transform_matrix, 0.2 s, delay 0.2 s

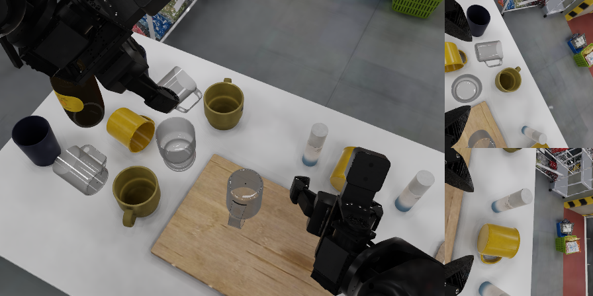R 590 -27 95, 72 16 -68, 15 -99 -7, 92. L 557 295 256, 55 -9 -83, -43 -89 -18, 92. Camera 183 -15 837, 45 24 -86, 47 -88 0
right matrix: 0.679 0.153 0.717 0.590 0.054 -0.986 0.159 -0.027 0.732 -0.069 -0.678 0.095; gripper: 0.092
left matrix: 0.720 -0.427 0.546 0.557 -0.454 -0.886 -0.094 0.295 0.524 -0.180 -0.832 0.256; gripper: 0.092

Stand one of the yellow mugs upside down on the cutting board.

right matrix: 0.599 0.034 0.800 0.602 -0.058 -0.995 0.087 -0.042 0.799 -0.099 -0.593 0.078
left matrix: 0.720 -0.427 0.547 0.557 -0.455 -0.886 -0.094 0.296 0.524 -0.181 -0.832 0.256
